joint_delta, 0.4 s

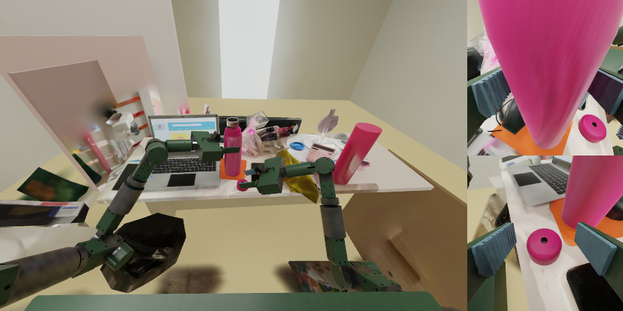R joints 130 -91 -94 -94 55 95 -41, 583 -53 51, 29 82 -50, 94 -33 0, 69. L joints -125 -90 124 -107 -45 60 13, 675 1 157, 42 -87 -25, -90 -43 0, 74. Torso joints 507. Base. Head 0 38. Camera 129 2 515, 80 -1 -60, -1 -100 1

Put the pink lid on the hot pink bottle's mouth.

R482497492513494476480501 L500500500500500500500459 B500500500 E500500
